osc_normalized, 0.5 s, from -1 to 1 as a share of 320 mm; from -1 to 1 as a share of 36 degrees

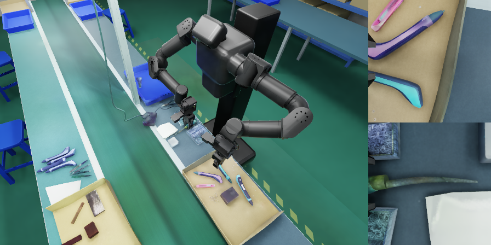R 172 -7 24, 0 0 -100, 7 -100 0, 46. L 229 375 122, 0 0 -100, -98 -19 0, 31. Camera 679 704 1125, -35 -52 -78, -84 55 1

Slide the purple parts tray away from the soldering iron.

[-0.014, 0.059, -0.039, -0.002, -0.008, -0.001, -0.65, 0.000, 0.000, 0.000, 0.000, 0.000, 0.000, 0.40]
